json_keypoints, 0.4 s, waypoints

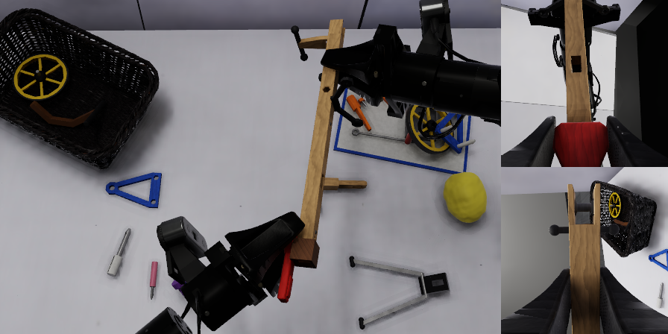R 436 -83 311, 39 87 -31, -12 -29 -95, 18. L 222 -27 321, 59 -78 18, 5 27 96, 35. Camera 28 14 931, 40 0 -92, 1 -100 0
{"right": {"points": [390.0, -187.4, 348.3, 438.6, -77.8, 328.5, 434.0, -88.8, 292.6]}, "left": {"points": [150.7, 67.1, 298.7, 223.2, -19.7, 347.5, 220.3, -34.4, 294.2]}}

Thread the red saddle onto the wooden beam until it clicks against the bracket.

{"right": {"points": [385.0, -178.0, 348.4, 427.2, -68.9, 320.0, 424.9, -74.8, 301.0]}, "left": {"points": [140.1, 68.3, 301.4, 215.0, -21.0, 331.5, 213.8, -26.3, 312.2]}}
